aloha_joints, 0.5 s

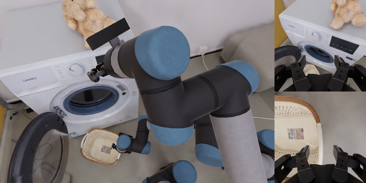R joints -119 -28 70 -140 -91 96, 270 515 180, 8 11 -99, -56 -82 -14, 52. L joints -173 -116 77 -95 -77 -13, 333 479 1000, 64 30 -70, 42 -91 0, 63. Camera -1 486 1371, 50 -16 -85, -31 -95 0
[-3.026, -2.019, 1.337, -1.650, -1.347, -0.226, 0.74, -2.070, -0.487, 1.216, -2.438, -1.585, 1.670, 0.61]

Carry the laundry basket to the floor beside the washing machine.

[-3.026, -2.019, 1.337, -1.650, -1.347, -0.226, 0.74, -2.070, -0.472, 1.203, -2.440, -1.585, 1.670, 0.49]
